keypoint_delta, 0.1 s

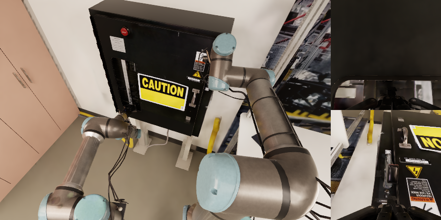R 266 510 767, 18 71 68, -97 0 25, 0. L -232 1111 1032, 40 18 90, -91 0 41, 0. Camera 868, 2 75 66, 100 -3 0

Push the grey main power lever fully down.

R500501500499500500499500500 L496494496500499500500500500
